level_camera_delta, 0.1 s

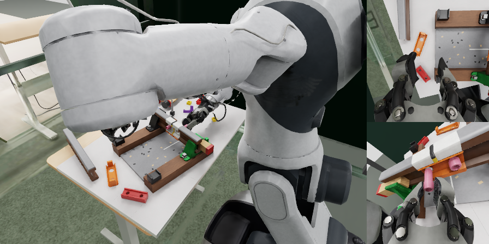R 18 606 776, -62 26 -74, -57 50 65, 19. L -214 482 592, -33 87 37, 75 0 67, 37. Camera 698, 0 60 80, 100 0 0

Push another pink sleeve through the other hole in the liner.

R499501501500499499481 L500500500500500500501
